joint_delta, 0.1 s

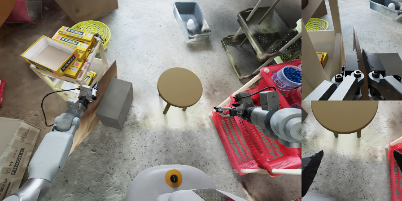R joints -104 -17 84 137 150 -29 61, 415 -204 575, 55 10 -83, 16 -99 -1, 92. L joints 44 -22 5 -79 -64 -6 13, 633 440 424, 91 -27 -31, -31 -95 -6, 8. Camera 159 203 1198, 42 -9 -90, -5 -100 8

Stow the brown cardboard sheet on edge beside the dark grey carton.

L497478509527514487508492
